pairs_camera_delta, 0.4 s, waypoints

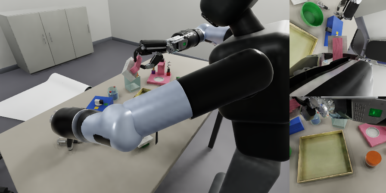R -27 -133 698, -70 71 9, -67 -61 -42, 21, tips 1 28 142, -8 68 131, -10 40 76, -28 43 76, -45 48 72. L -261 162 628, -10 84 53, -12 -54 83, 35, tips -20 14 141, -11 65 128, 0 49 79, 16 48 69, 34 54 70. Camera 496, 0 -83 -56

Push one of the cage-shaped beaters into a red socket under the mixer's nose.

R: position x=+0 y=+0 z=+0 rotation rx=+0.1 ry=+0.0 rz=+0.0 grip=-21 thumb thumb_x=+0 thumb_y=+0 thumb_z=+0 middle middle_x=+0 middle_y=+0 middle_z=+0 ring ring_x=+0 ring_y=+0 ring_z=+0 | L: position x=-1 y=+2 z=+2 rotation rx=+0.3 ry=+0.1 rz=+0.1 grip=-35 thumb thumb_x=+0 thumb_y=+13 thumb_z=-4 index index_x=+0 index_y=-6 index_z=-4
